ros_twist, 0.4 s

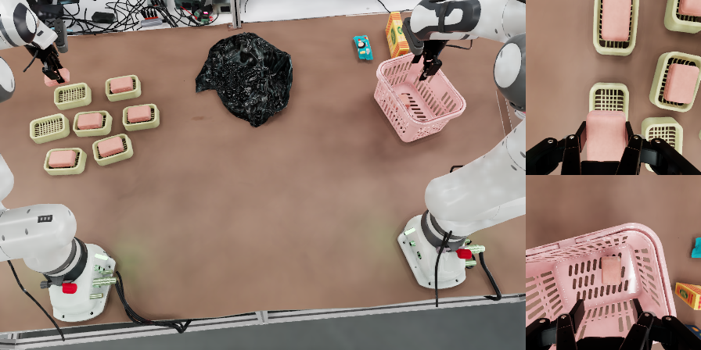R 514 -577 185, 0 0 -100, 100 6 0, 69. L 665 645 130, -1 0 -100, -98 -18 1, 54. Camera -288 -18 1116, 45 -2 -90, -8 -100 -2

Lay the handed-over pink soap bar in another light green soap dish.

right_twist: {linear: {x: -0.003, y: 0.004, z: -0.118}, angular: {x: 0.00, y: 0.01, z: -0.01}}
right_gripper: {position: 0.068}
left_twist: {linear: {x: -0.003, y: -0.004, z: -0.069}, angular: {x: 0.00, y: 0.00, z: 0.00}}
left_gripper: {position: 0.013}
